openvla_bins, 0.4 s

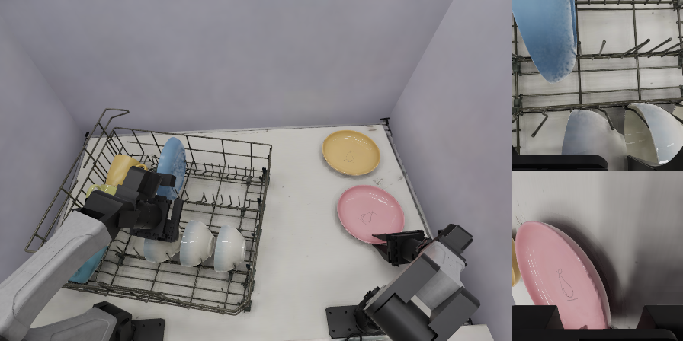R 340 200 850, -13 -6 99, 6 100 7, 25. L -235 166 760, 15 21 97, 98 12 -17, 62. Camera 844, 0 -57 -82

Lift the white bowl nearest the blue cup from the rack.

128 128 128 128 128 128 85 128 128 128 128 128 128 75
